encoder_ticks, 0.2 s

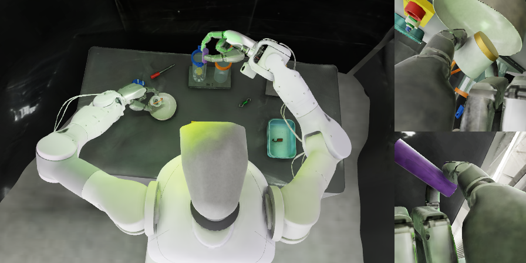R joints 70 -34 38 87 -52 24 -4, 485 36 440, -33 91 -27, -94 -34 -1, 16, tips -44 -82 196, -43 -106 196, -25 -78 96, -5 -81 91, 14 -87 81. L joints 82 -63 -26 80 -75 -12 27, 459 241 79, -3 -59 -81, 99 -13 6, 38, tips -48 72 197, -48 120 198, -26 76 99, -5 79 94, 13 84 83. Camera -35 50 1285, 29 0 -96, 4 -100 1
2844,1658,2478,3036,1453,2322,2004,16,-44,-82,196,-43,-106,196,-25,-78,96,-5,-81,91,14,-87,81,2981,1331,1747,2954,1197,1907,2351,38,-48,72,197,-48,120,198,-26,76,99,-5,79,94,13,84,83

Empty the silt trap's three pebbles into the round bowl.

2844,1658,2478,3036,1453,2322,2004,0,-44,-82,196,-43,-106,196,-25,-78,96,-5,-81,91,14,-87,81,2980,1331,1749,2954,1196,1907,2351,0,-48,72,197,-48,120,198,-26,76,99,-5,79,94,13,84,83
